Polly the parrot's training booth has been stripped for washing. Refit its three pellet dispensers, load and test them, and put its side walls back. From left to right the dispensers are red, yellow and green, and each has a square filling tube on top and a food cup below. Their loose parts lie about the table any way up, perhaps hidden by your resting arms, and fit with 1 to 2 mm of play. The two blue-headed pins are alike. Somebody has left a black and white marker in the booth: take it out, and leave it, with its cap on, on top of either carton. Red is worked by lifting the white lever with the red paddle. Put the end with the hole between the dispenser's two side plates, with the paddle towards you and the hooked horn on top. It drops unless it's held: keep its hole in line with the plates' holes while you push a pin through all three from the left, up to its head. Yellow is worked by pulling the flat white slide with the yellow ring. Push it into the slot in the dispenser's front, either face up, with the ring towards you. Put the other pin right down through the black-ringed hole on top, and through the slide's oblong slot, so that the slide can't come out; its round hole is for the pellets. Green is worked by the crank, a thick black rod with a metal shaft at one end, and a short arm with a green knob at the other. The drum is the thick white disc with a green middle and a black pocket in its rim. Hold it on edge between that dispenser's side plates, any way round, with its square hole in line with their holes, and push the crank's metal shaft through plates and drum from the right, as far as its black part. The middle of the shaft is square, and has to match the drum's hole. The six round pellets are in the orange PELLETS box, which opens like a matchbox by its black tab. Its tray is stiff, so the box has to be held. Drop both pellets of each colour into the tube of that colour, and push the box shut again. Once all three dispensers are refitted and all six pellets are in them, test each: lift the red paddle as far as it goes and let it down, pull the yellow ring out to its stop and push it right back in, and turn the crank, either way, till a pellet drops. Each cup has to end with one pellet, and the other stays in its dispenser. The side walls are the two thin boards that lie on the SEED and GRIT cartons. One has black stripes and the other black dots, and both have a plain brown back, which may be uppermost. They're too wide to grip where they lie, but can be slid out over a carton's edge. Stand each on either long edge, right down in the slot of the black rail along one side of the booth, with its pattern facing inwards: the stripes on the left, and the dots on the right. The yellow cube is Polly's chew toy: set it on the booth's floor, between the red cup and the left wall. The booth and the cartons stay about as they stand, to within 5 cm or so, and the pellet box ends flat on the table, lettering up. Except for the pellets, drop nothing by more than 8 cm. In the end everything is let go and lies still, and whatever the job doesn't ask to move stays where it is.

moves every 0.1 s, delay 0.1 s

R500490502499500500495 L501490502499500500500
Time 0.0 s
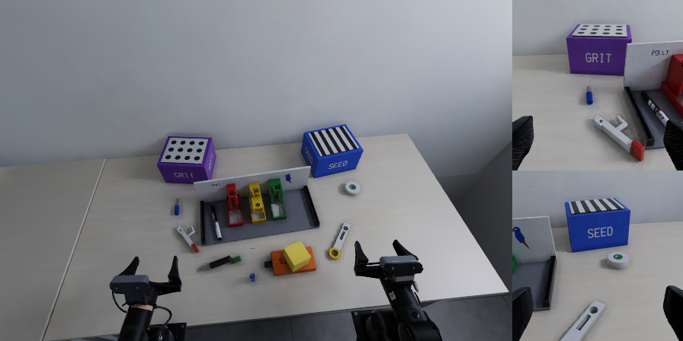C552 R577676318495523597600505504100 L426675310496524597600504503100

R499479505497500500495 L501480503497501500500
R498459514494499499488 L502461510495501499488
R497445522492499498490 L503447516493501499488
R495437536491498498484 L505438528492502499483
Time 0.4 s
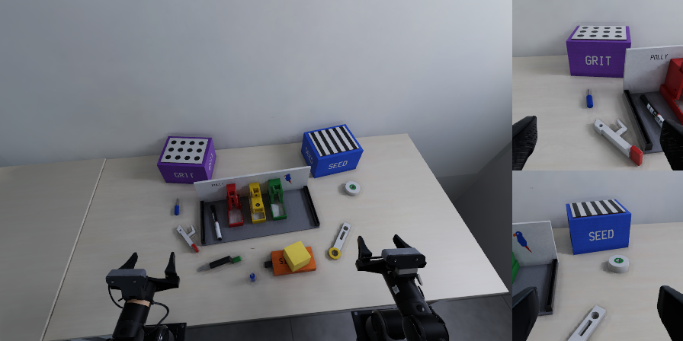C552 R577665321494528596600504505087 L427665312497529596600504502089

R493437546489498498488 L506436538491502499489
R491445557488498498484 L508441549490502498485
R490453564488498498489 L509447556490503498489
R489465572488498497485 L510458564489503498485
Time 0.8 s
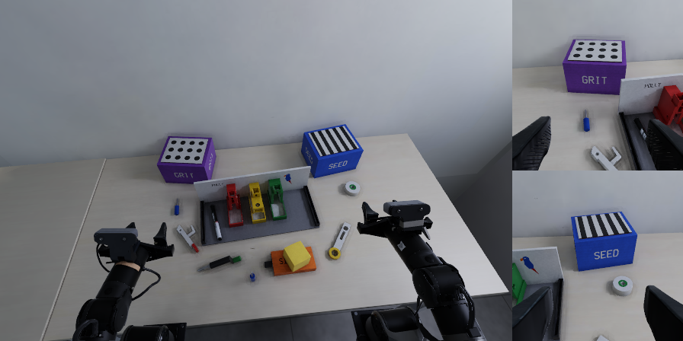C552 R573645338492540591600503507066 L428644327499539592600503500069

R487473576489497497489 L511465569489503499490
R485485579489496498485 L512476574490502499486
R484494580489496498489 L515483576490502499490
R483506581489496498485 L516494577490501499486
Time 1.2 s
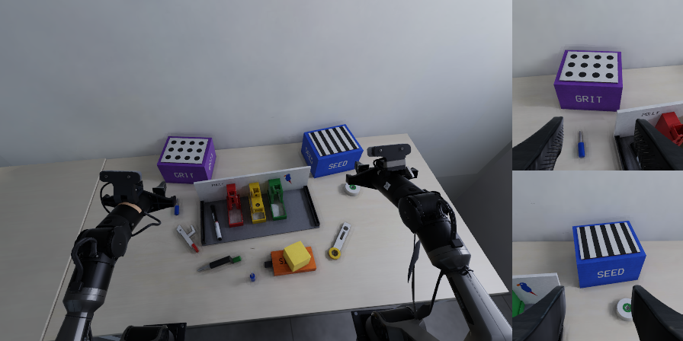C552 R568639364491552585600501510046 L430634352502550587600502497051

R482514580489496498490 L517503578490501499490
R481522577490495499487 L518512576491501499487
R481530575490495499490 L519519576491501500491
R480539570490494499487 L519528572491501500487
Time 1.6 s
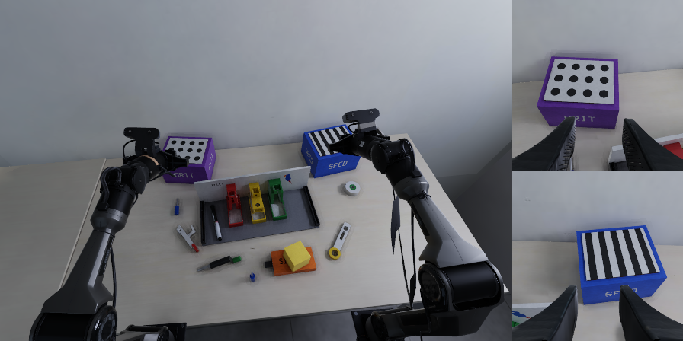C552 R562645391489562578599501513028 L435638379503559580600501495034

R480545567491494499491 L519534569491501500491
R480553562491494499487 L520542565492501500487
R480557557491495499491 L521546561492501500491
R482558547492495499492 L521552555492501500489
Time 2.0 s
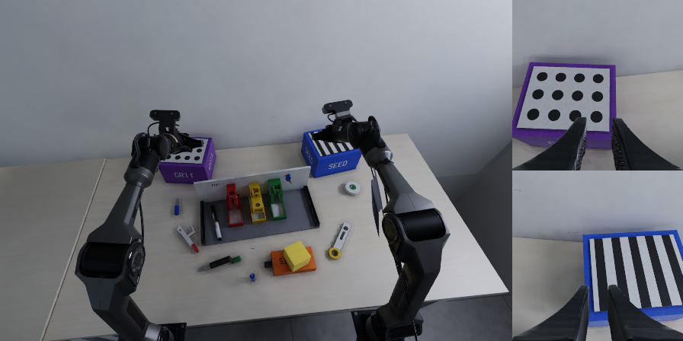C552 R556662413486570570598501519011 L439652402504567574600501494017

R483556539493495499500 L520556550492501500492
R486545528494495500500 L518555541493501500493
R489535521496496500500 L517552534494501500500
R492521513498497500495 L514541524496500500500
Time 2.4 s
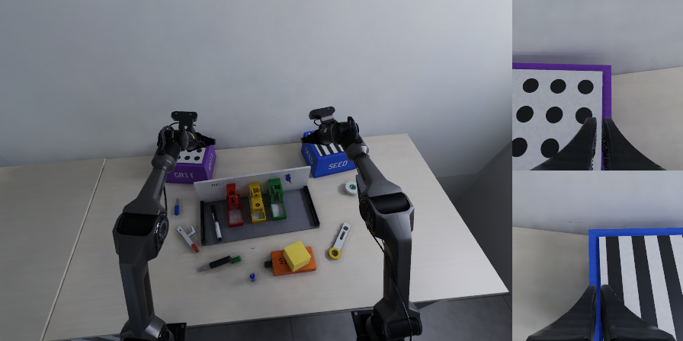C552 R551680423484576563597502523004 L444672417504574567600501492004

R494512508499498500495 L512531517497500500500
R495505504 L509518511498500500496
R496501502 L507510507
R496499501 L505503503
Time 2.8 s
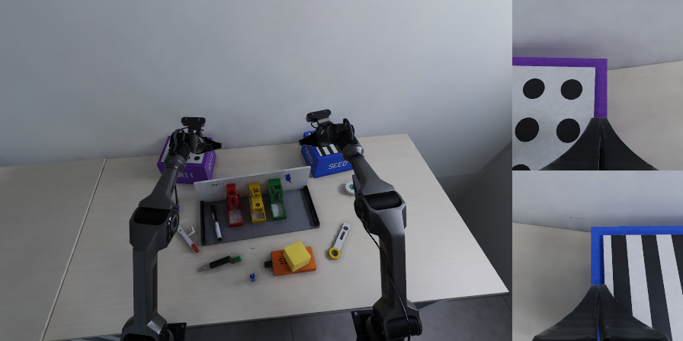C552 R551684425483576562597502523000 L446681422504576564600501492000

R496499500 L504500501
R496500500 L504498501
R496500500 L504498501
R497500500 L504497501
R496500500 L504498501
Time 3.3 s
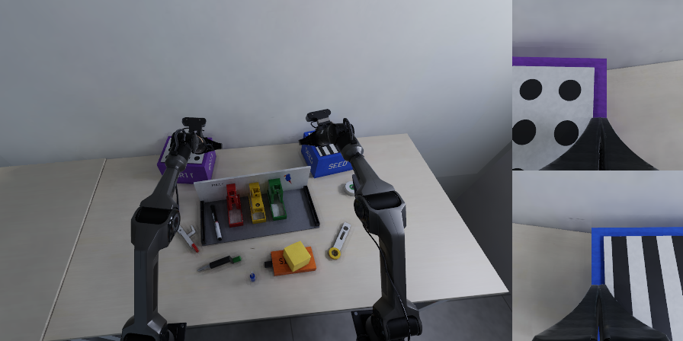C552 R551683425483576562597502523000 L446682422504576564600501492000

R496500500 L504499500
R497500500 L504499500
R497500500 L504499500
R497500500 L504499500
R497500500 L504499500
R497500500 L504499500
R497500500 L504499500
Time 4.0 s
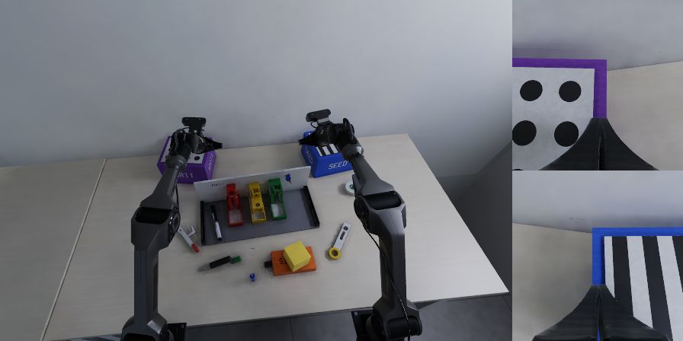C552 R550683425483576562597502524000 L446681422504576565600501492000

R498500500 L503499500
hold
hold
hold
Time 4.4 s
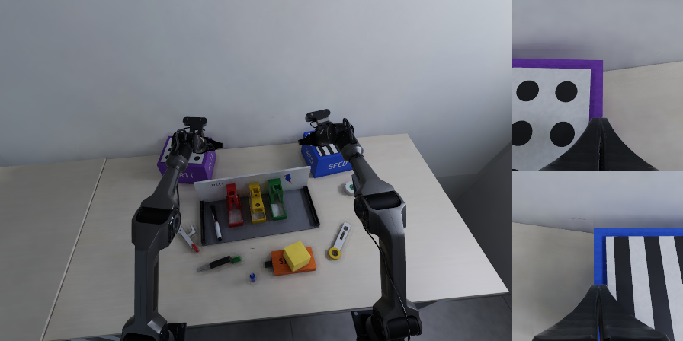C552 R550683425483576562597502524000 L447681422504576565600501492000

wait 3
R499507502 L501508501
R498514503 L501515501
R498519503 L501519502499500499500
R499520503 L502521502
R499518502 L501518501
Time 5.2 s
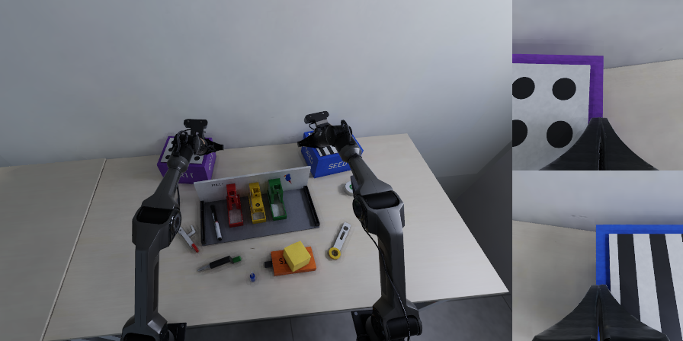C552 R549687425483576562597502524000 L447685423504577564600501492000

R500515502 L501514501
R502511502 L499510501
R503509501 L498508502
R507507501 L494505502
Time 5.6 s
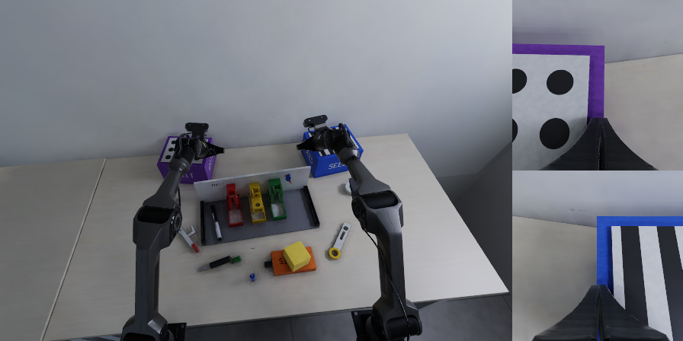C552 R549690426482576562597502525000 L447689423504577564600501492000

R510506501 L490504502
R515506502 L486504502
R522506503 L480504502
R528505504 L476504502
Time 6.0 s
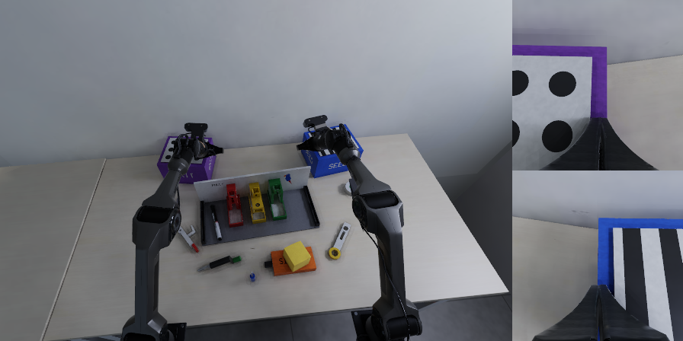C552 R549691426480576562596503527000 L445689423505576564600500492000

R534505505 L474504502
R538506506 L473504502
R541505506499503499500 L473504502
R538506505498502499500 L474505502
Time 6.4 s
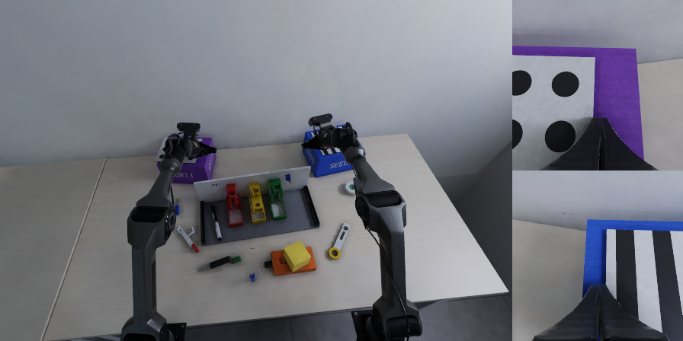C552 R557690429481575563597503526000 L438689424505576565600500492000

R530507503 L475504502
R524506502 L477504501
R522506501 L479504501
R516506500 L486504500
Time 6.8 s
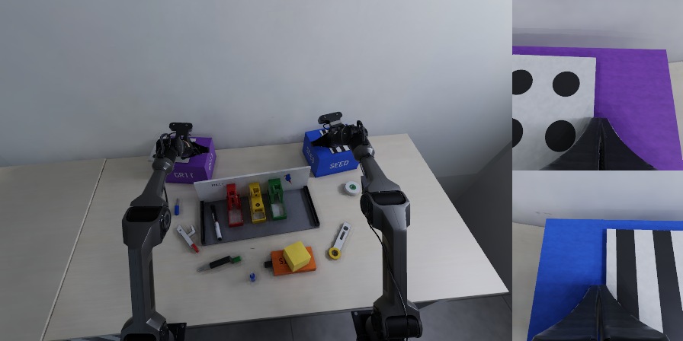C552 R564691430481576563596503526000 L432689425505576565600500492000

R512506499 L491504500
R507502499 L496500499
R505498498 L499496498
R504494498 L500492498
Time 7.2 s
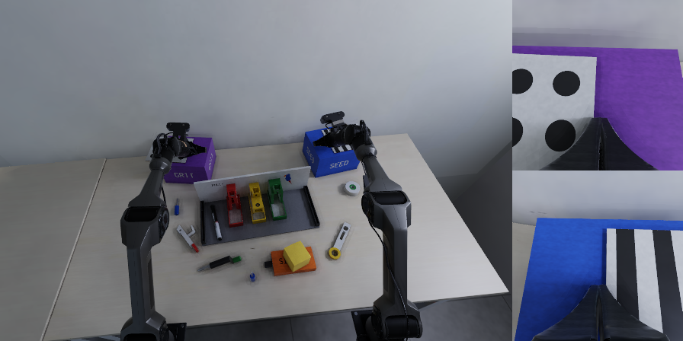C552 R564691430480576562596503527000 L430689424505576564600500492000

R503490498 L501489499
R501482498 L502481499
R500477497 L502476498
R500477498 L503478498
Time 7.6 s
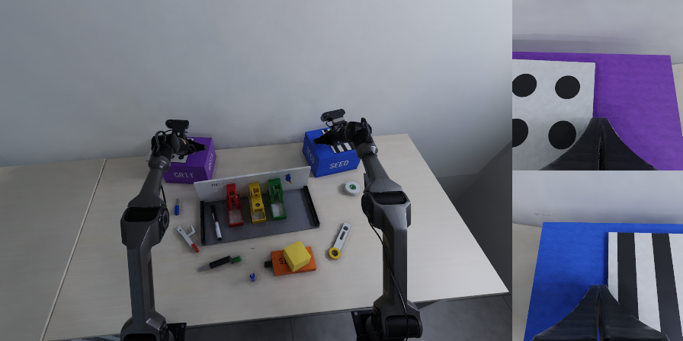C552 R564686430480576561596504526000 L431683424505576564600500492000

R499480498 L504482498
R500489498 L503489498
R502497498 L502497499
R503502499
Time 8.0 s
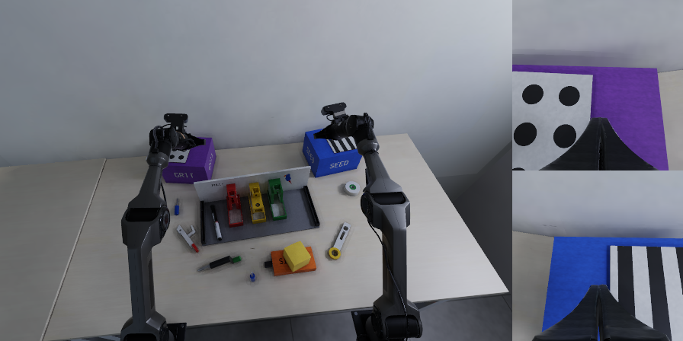C552 R563681430480576562596504526000 L431678424505576564600500492000

R503501499
R503501500
R503501500
R503501500
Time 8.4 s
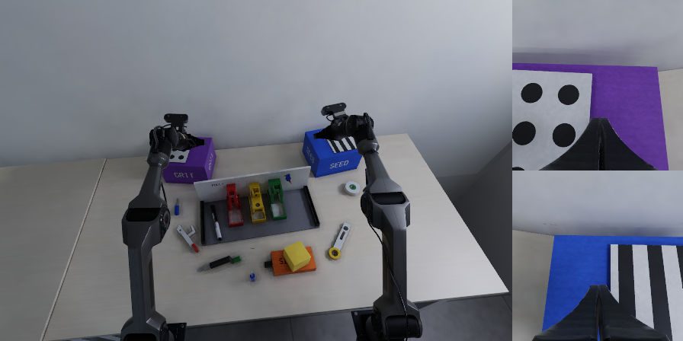C552 R563681430480576562596504526000 L432679424505577564600500492000

R503501500
R504501500
R503501500
R503500500
R503501500
R502501500
R502500500
R502500500
R502500500
R502500500
R502500500
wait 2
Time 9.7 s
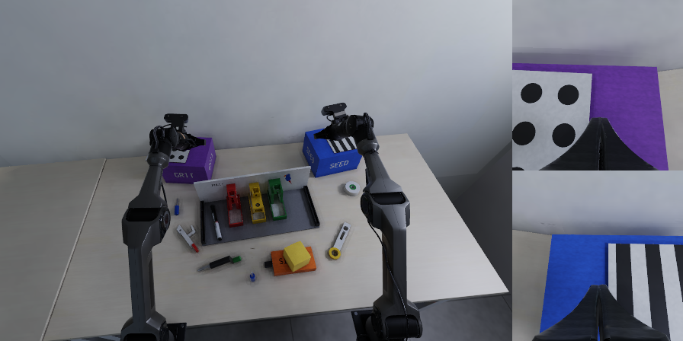C552 R564681429481576562597503525000 L432679424505577564600500492000

hold
hold
R499503500503501500500
R498505499505501501500
R497506499508501501500
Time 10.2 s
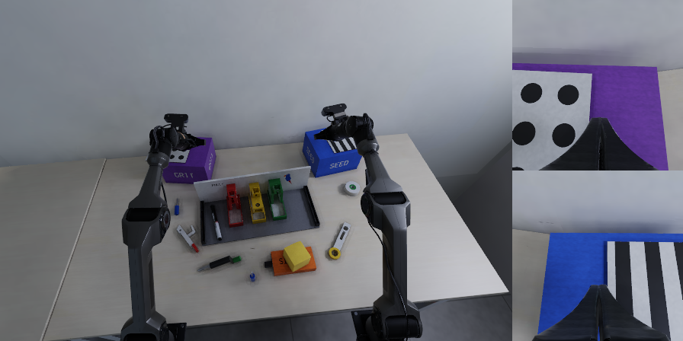C552 R564683429482576562597503524000 L432679424505577564600500492000

R496501500510500501500
R495496502508500501500
R496492502506500501500
R497492501504500501500
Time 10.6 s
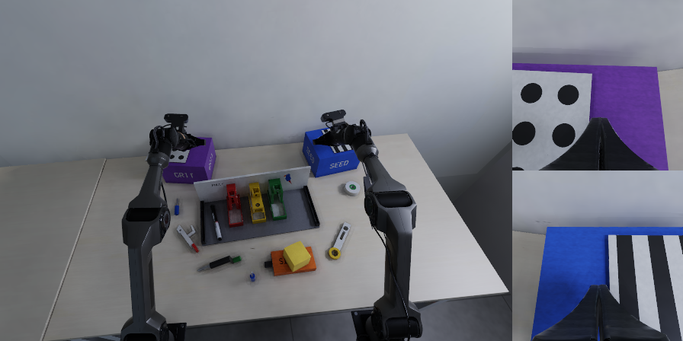C552 R564685429482572567597502524000 L432679424505577564600500492000

R498493500
R498493500
R498494500
R498494500
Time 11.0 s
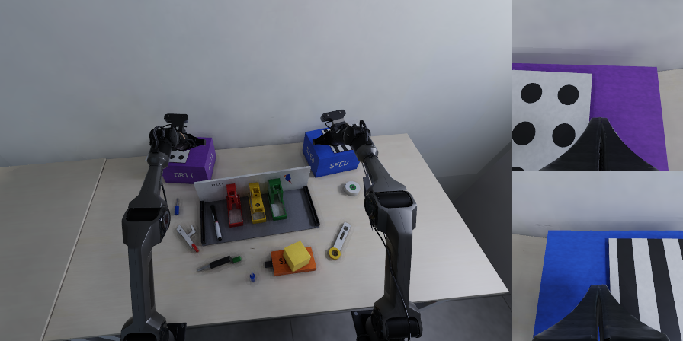C552 R563685429482571568597502524000 L432679424505577564600500492000

R498494500
R498494500
R498494500
R498495500
R499497500
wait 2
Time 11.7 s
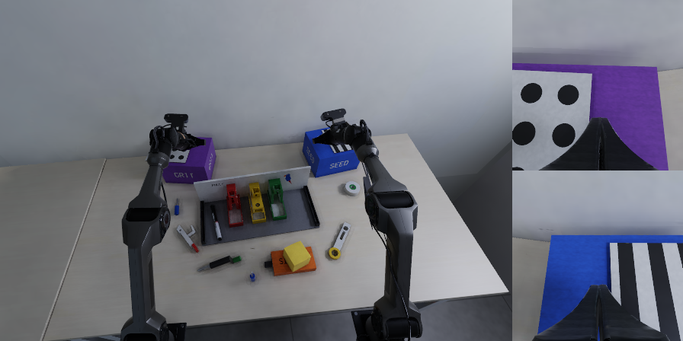C552 R563684429481570569597502524000 L432679424505577564600500492000

hold
R500507500
R500514501499500501500
R501518501
R501520502499500502500
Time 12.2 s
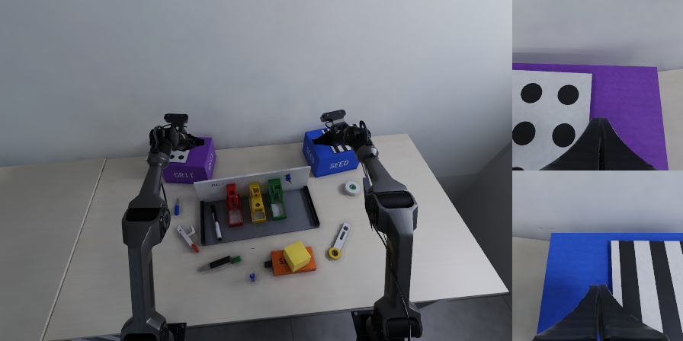C552 R563685429481570569597503524000 L432679424505577564600500492000

R502521502
R502521501
R504517501
R506514501
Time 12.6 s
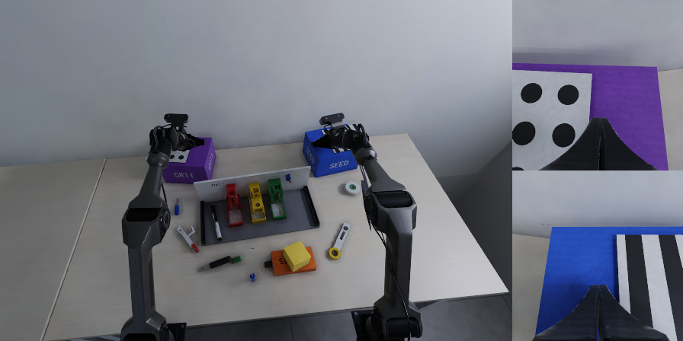C552 R562689429479570569597504525000 L432679424505577564600500492000

R510511502
R515509502
R520509503
R522507504
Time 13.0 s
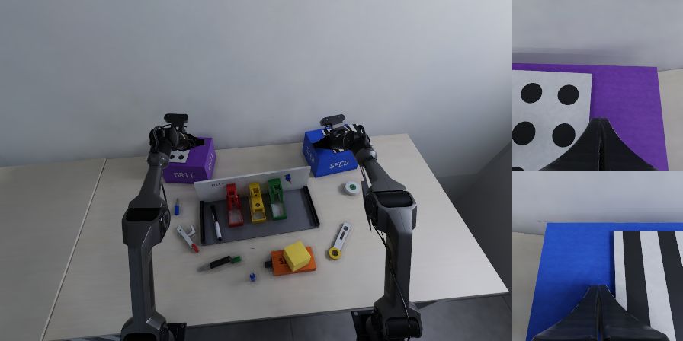C552 R564690430479570569597504525000 L432679424505577564600500492000

R517505503
R511506501
R505503500
R501499499
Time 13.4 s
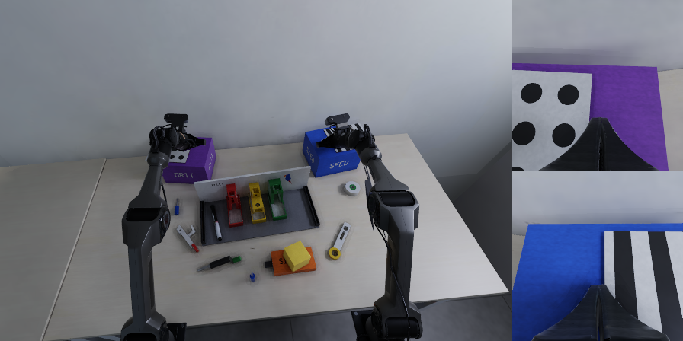C552 R567690431479569569597504525000 L432679424505577564600500492000

R500495499
R500492499
R499485498
R498478498
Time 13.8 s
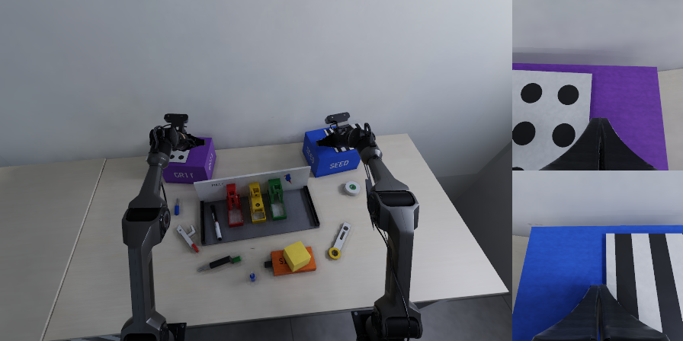C552 R567688431479570568597505524000 L432679424505577564600500492000

R497477498
R496478498
R498486498
R500493498
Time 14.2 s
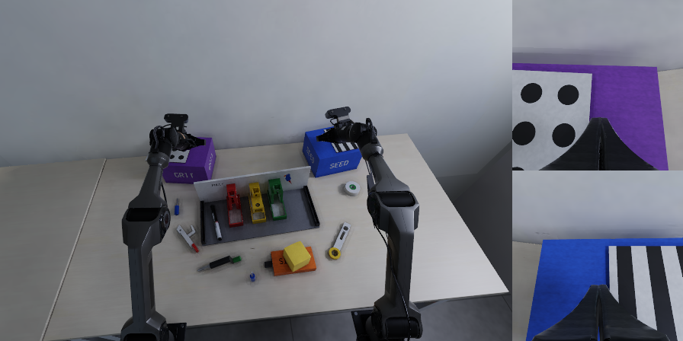C552 R566681430479570568597505524000 L432679424505577564600500492000

R501497499
R501498500
R501498500
hold
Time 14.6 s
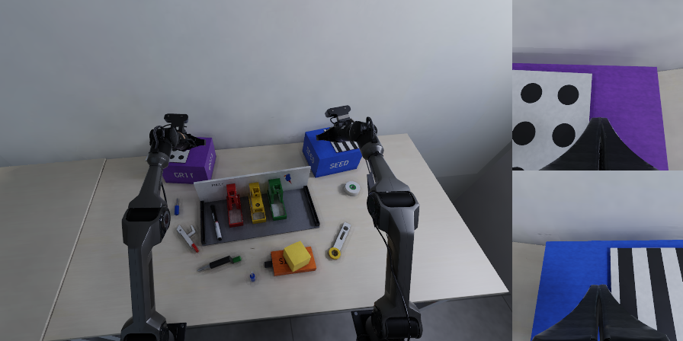C552 R566681430479570568597505524000 L432679424505577564600500492000

hold
hold
R493492498501500500514
R485485498502500500506
R469471495503499501500
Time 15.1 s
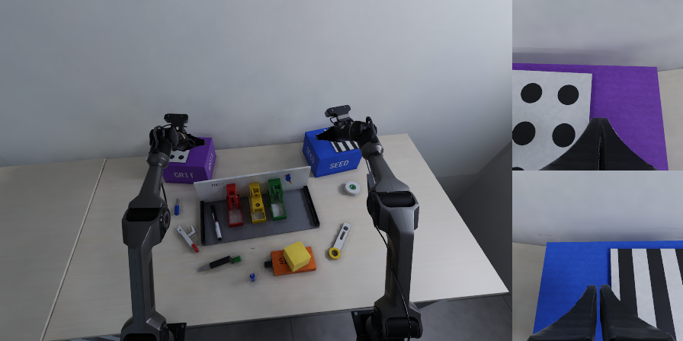C552 R564679430479570569597505524007 L432679424505577564600500492000

R457461492505499502500
R444457486505499503507
R437456481505500504507
R431475476501500504507
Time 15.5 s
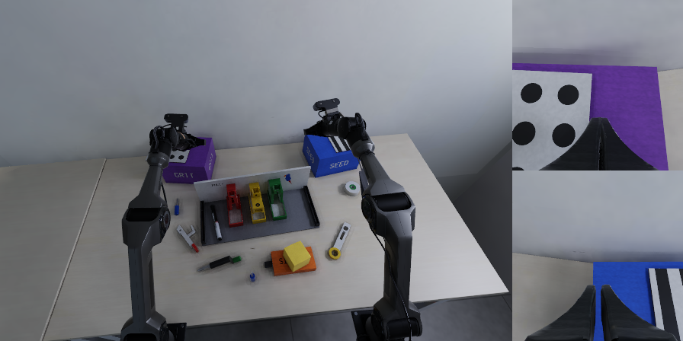C552 R547665426476565572596506526008 L432679424505577564600500492000

R428494474497500504500
R429513470493500503506
R430523467491501502500
R434526463491501501506
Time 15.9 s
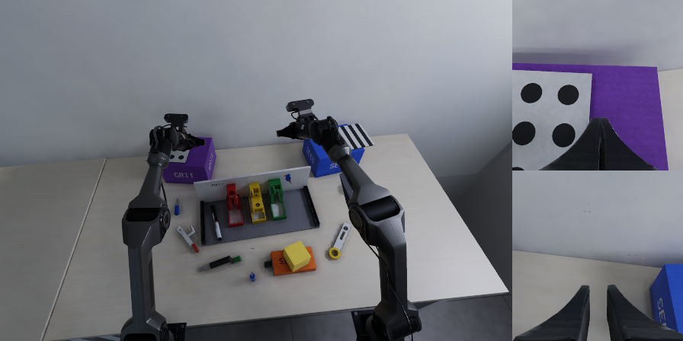C552 R522665415473567569596511527015 L432679424505577564600500492000

R435524460493501500500
R438522457494501500506
R439520455495501500505
R442518452496501500507
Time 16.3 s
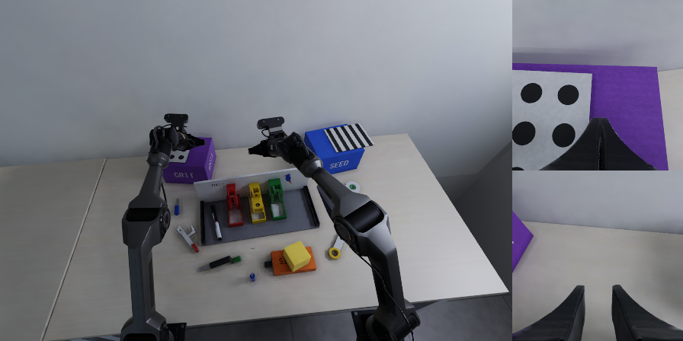C552 R499672400472571565596513526023 L432679424505577564600500492000

R443517449497501500505
R446516446498501500506
R448514444
R453516441500501500506
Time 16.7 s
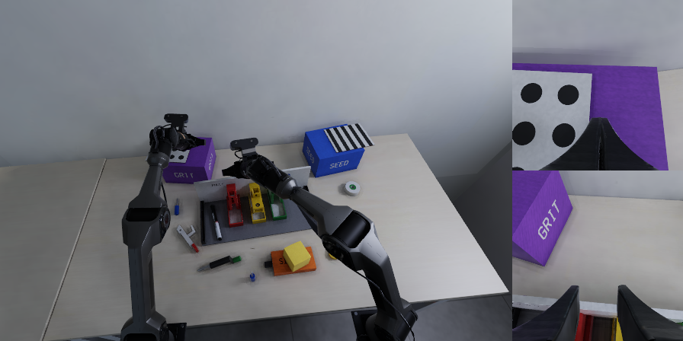C552 R479676381472572563595515526031 L432679424505577564600500492000

R456517439501500500505
R463529440500500498506
R467539443499499496500
R477549449498499493500
